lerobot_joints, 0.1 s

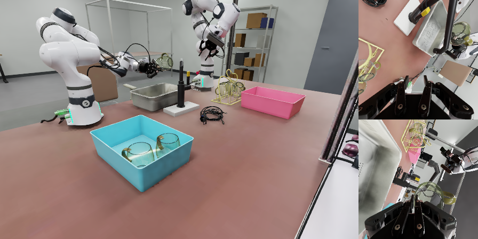R joints 5 -63 110 -127 -30 119 13, 19 -18 236, 99 17 0, -6 39 92, 8. L joints -2 -34 -32 -145 -37 85 36, 151 264 311, -55 -13 -83, -65 -56 52, 46. Camera 990 -823 429, -64 65 -40, 71 70 1
{"right_j1.pos": 4.8, "right_j2.pos": -63.3, "right_j3.pos": 109.6, "right_j4.pos": -127.1, "right_j5.pos": -30.0, "right_j6.pos": 119.5, "right_j7.pos": 12.7, "right_grip.pos": 9, "left_j1.pos": -2.1, "left_j2.pos": -33.7, "left_j3.pos": -31.5, "left_j4.pos": -145.2, "left_j5.pos": -36.8, "left_j6.pos": 84.6, "left_j7.pos": 36.0, "left_grip.pos": 52}

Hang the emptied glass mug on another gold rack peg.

{"right_j1.pos": 2.3, "right_j2.pos": -73.5, "right_j3.pos": 111.4, "right_j4.pos": -122.8, "right_j5.pos": -31.5, "right_j6.pos": 114.8, "right_j7.pos": 14.2, "right_grip.pos": 0, "left_j1.pos": -2.5, "left_j2.pos": -30.5, "left_j3.pos": -35.1, "left_j4.pos": -140.7, "left_j5.pos": -43.8, "left_j6.pos": 82.5, "left_j7.pos": 23.3, "left_grip.pos": 52}
